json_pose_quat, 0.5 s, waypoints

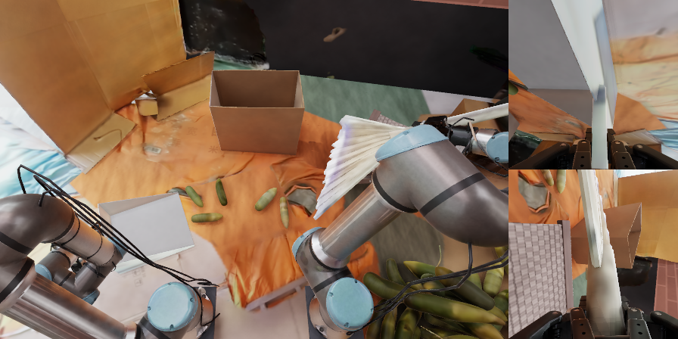R 538 -534 410, 62 63 -46, 26 39 89, 40. L 303 607 173, 78 -2 -63, -11 98 -17, 19. Camera -105 2 1239, 51 1 -86, -1 -100 -2
{"right": {"position": [0.538, -0.534, 0.410], "rotation": [0.218, 0.288, 0.804, 0.473], "gripper": 0.040}, "left": {"position": [0.303, 0.607, 0.173], "rotation": [0.428, -0.089, 0.898, -0.054], "gripper": 0.019}}

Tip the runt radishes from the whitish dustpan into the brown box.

{"right": {"position": [0.540, -0.528, 0.409], "rotation": [0.211, 0.285, 0.807, 0.472], "gripper": 0.000}, "left": {"position": [0.304, 0.609, 0.171], "gripper": 0.000}}
